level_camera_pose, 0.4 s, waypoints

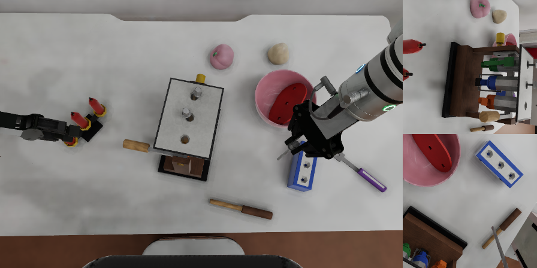R 164 485 121, -27 95 -16, 49 -1 -87, 12. L -224 553 155, 84 54 -2, 54 -84 -1, 39. Camera 782, 3 96 27, 100 -3 0
R541621280473595484549499413012 L444638289584554498554416499039

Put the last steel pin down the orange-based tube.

R506612288472594483551499414000 L444638289584554498554416499038
